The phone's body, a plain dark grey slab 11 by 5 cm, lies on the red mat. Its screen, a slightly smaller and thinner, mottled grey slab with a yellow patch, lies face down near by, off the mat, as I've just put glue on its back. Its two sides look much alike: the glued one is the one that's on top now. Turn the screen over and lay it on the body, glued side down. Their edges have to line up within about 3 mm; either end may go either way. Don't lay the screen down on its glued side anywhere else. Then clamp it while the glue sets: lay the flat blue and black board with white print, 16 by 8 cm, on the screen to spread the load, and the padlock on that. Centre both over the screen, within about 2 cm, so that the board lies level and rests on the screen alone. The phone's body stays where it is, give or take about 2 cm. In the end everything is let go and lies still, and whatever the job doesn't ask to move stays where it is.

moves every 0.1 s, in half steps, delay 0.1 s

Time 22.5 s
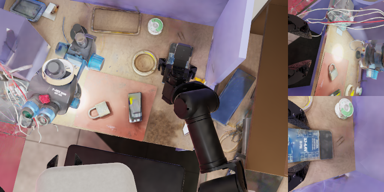C580 R535816337514582556597500475082e553740226 L437799251495557582600500506057e368721185

R499504498500500500460
R501504497500500500460
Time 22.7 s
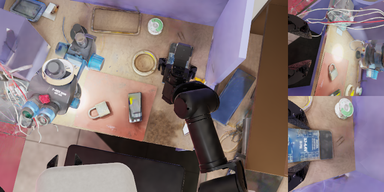C580 R535816337515582556597500475082e553740226 L437799251495557582600500506057e368721185

R499504496
R499502496
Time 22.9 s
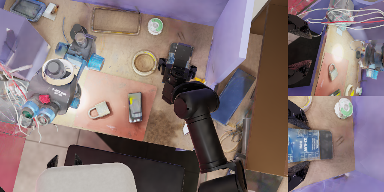C580 R535816337515582556597500475082e553740225 L437799251495557582600500506057e368721185

R499502496
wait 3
R499488498
R499476498
R486456490501498502490
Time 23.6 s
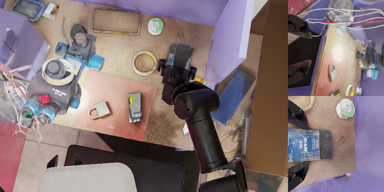C580 R534815336514582555597499475082e554740225 L437799251495557582600500506057e368721185

R473440484504496501490
R448450463504490501490
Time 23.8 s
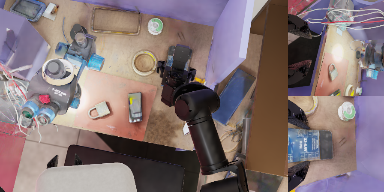C580 R533811333514583554597499477082e554740223 L437799251495557582600500506057e368721185

R430464443503486501490
R423478433503486501490
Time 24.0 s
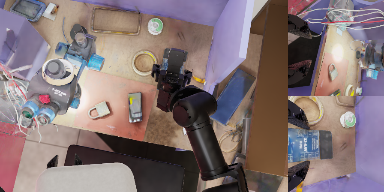C580 R527807328512583555598499481082e555741219 L437799251495557582600500506057e368721185

R423484433503486501490
R420492430503484501490
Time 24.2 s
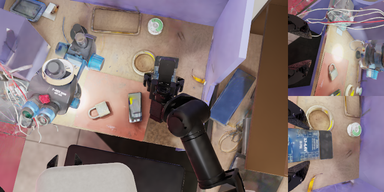C580 R519806321509583556599499486082e555743214 L437799251495557582600500506057e368721185

R420492432503484503490
R425496432503486501490
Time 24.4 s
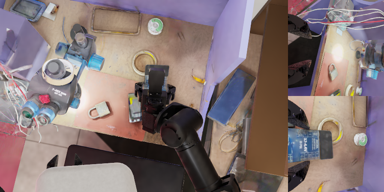C580 R511806313505582556600499492082e554745209 L437799251495557582600500506057e368721185

R428496435503486501490
R441502450503488501490
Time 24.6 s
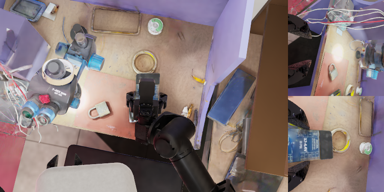C580 R504806305502582557600499497082e553745205 L437799251495557582600500506057e368721185

R456506464503492501490
R473508482
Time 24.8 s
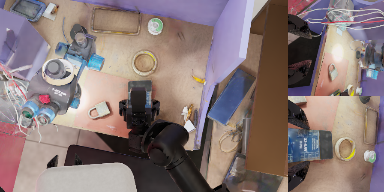C580 R498808300500582557600499501082e553746202 L437799251495557582600500506057e368721185

R480510490503498501490
R489508497
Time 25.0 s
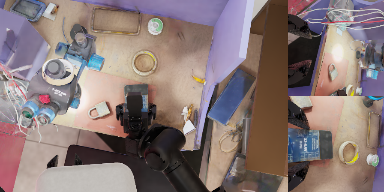C580 R496809297499582557600500503082e552746200 L437799251495557582600500506057e368721185

R489504499503498501490
R494500502
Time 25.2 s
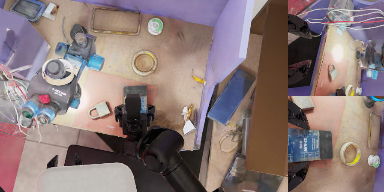C580 R494810297499582558600500503082e552746200 L437799251495557582600500506057e368721185

hold
hold
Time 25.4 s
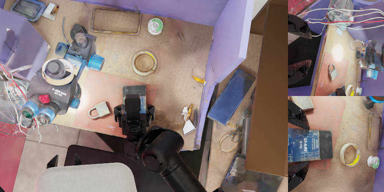C580 R494810297498582558600500503082e552746200 L437799251495557582600500506057e368721185

hold
hold
R499498503500500500514
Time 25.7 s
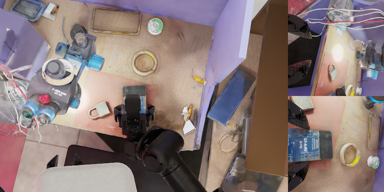C580 R494810297498582558600500503082e552746200 L437799251495557582600500506057e368721185

R499498503500500500511
R499498503500500500509
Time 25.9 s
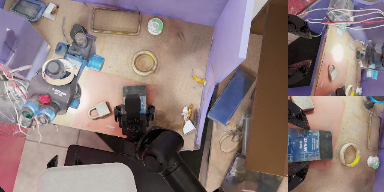C580 R494811296498582557600500504085e552746200 L437799251495557582600500506057e368721185

R500494506501500502505
R500494506
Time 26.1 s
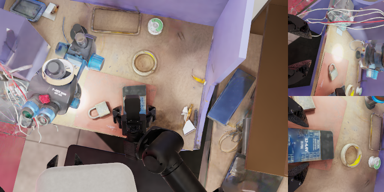C580 R494811296498582557600500504092e552746200 L437799251495557582600500506057e368721185

R503496508
R501498504
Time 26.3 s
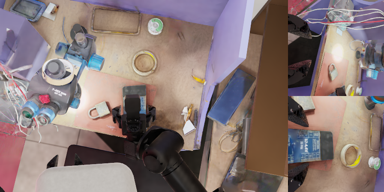C580 R494811296497582557600500504092e552746200 L437799251495557582600500506057e368721185

hold
R501478497
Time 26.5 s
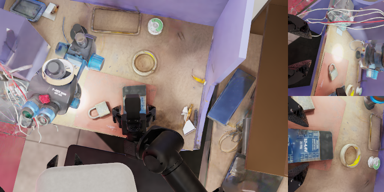C580 R494810296498582557600500504092e552746200 L437799251495557582600500506057e368721185

R502456493
R467456484507490502500
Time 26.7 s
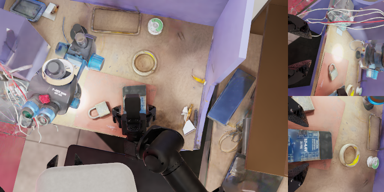C580 R494807296498582557600500504092e552746200 L437799251495557582600500506057e368721185

R432468472513478502500
R404492458514468504500
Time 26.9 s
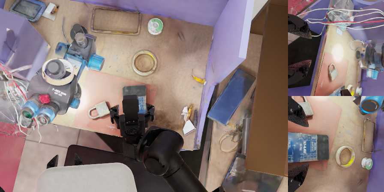C580 R490803295495580560600500508092e553746199 L437799251495557582600500506057e368721185

R396508461516464505500
R406514464516466503500
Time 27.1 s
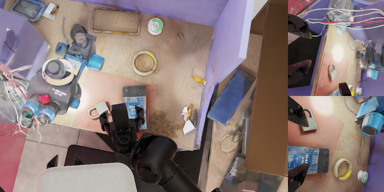C580 R480802292486575564598501520092e554746199 L437799251495557582600500506057e368721185

R417514465513470502500
R436512473509476501500
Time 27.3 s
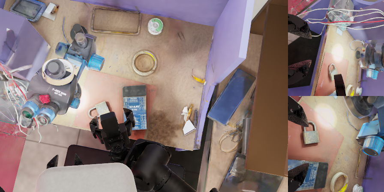C580 R470803289477571567595501531092e554746199 L437799251495557582600500506057e368721185

R451510478506482500500e491502499
R476506491504492501500e492502494
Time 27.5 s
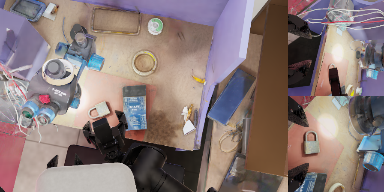C580 R464804287472569567592500539092e554746199 L437799251495557582600500506057e368721185

R489504491
R498504494
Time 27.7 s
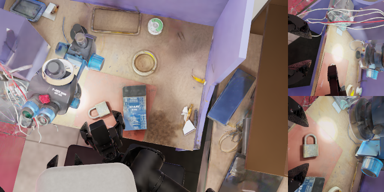C580 R462804286470568567591500541092e553746199 L437799251495557582600500506057e368721185

R498504494
R498504494
R498504494
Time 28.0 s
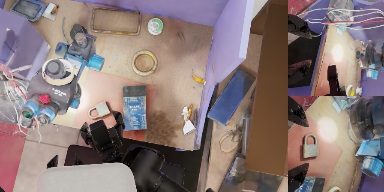C580 R462804286470568567591500541092e553746199 L437799251495557582600500506057e368721185

hold
hold
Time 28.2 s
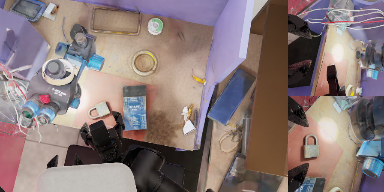C580 R462804286470568567591500541092e553746199 L437799251495557582600500506057e368721185

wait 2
R496520514
R494540527
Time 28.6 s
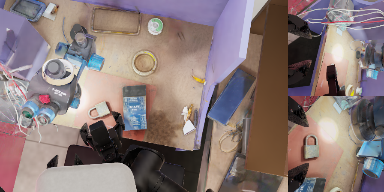C580 R462805286470568567591500541092e553746199 L437799251495557582600500506057e368721185

R495538529
R494530525
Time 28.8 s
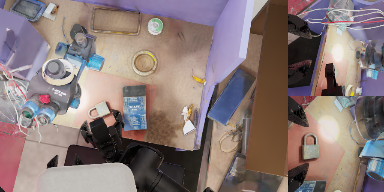C580 R461809288470568567591500541092e551747200 L437799251495557582600500506057e368721185

R494522519
R494518515
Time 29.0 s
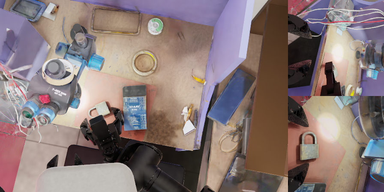C580 R461812290470568567591500541092e549747202 L437799251495557582600500506057e368721185

R496508508
R497500505
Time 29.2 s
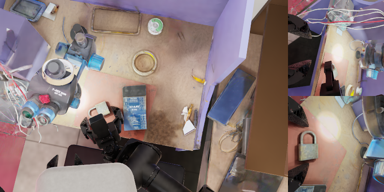C580 R460814291470568567591500541092e549747202 L437799251495557582600500506057e368721185

R499496504500498500460
R499496503500498500460
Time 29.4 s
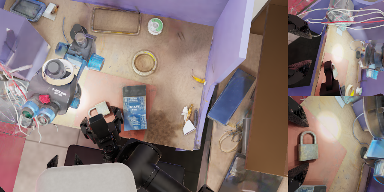C580 R460814291470568566591500541089e548747203 L437799251495557582600500506057e368721185

R501496504500500500460
R502502499499500498460
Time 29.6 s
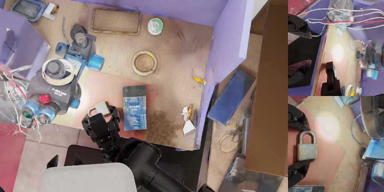C580 R460814292469568567591500541073e548747203 L437799251495557582600500506057e368721185

R500500500500500500460
R503500501500500500460
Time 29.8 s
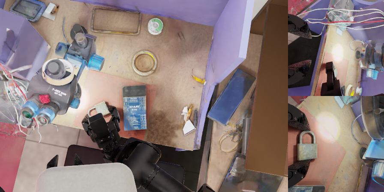C580 R460814292470568567591500541073e548747203 L437799251495557582600500506057e368721185

R503500501
R501500502
R500500500
hold
R500486500
R500472500
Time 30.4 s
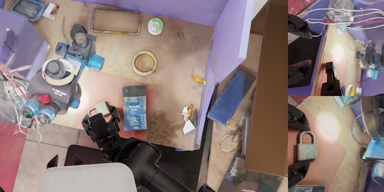C580 R460814291470569566591500542073e549747203 L437799251495557582600500506057e368721185

R519454506503502501490
R539444510503504501490
